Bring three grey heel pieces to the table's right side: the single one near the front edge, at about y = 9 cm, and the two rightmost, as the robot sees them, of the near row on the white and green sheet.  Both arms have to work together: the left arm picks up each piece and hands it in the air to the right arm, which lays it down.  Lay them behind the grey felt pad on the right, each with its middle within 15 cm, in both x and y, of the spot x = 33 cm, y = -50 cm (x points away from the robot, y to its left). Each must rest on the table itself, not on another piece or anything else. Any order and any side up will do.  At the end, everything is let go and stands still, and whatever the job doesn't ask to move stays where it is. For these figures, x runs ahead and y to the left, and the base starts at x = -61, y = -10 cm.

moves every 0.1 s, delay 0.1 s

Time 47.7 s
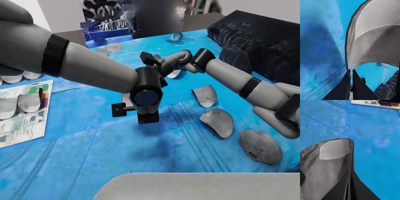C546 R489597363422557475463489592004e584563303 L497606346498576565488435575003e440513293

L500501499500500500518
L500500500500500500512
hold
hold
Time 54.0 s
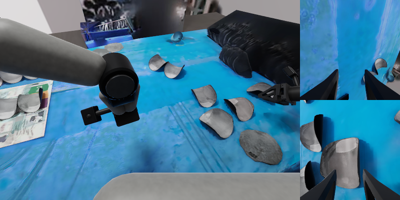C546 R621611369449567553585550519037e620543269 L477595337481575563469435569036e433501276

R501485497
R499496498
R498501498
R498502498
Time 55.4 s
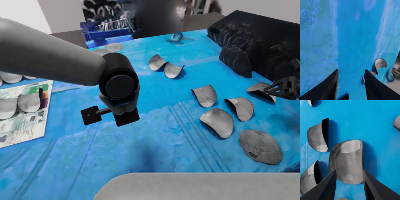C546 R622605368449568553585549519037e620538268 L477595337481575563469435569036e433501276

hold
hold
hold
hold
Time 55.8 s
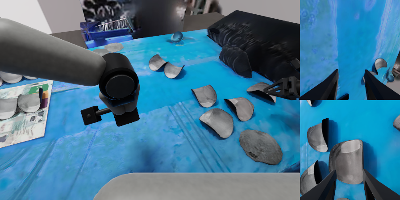C546 R622605368449568553585549519037e620538268 L477595337481575563469435569036e433501276

hold
hold
hold
hold
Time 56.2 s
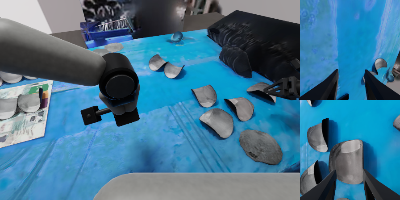C546 R622605368449568553585549519037e620538268 L477595337481575563469435569036e433501276

done
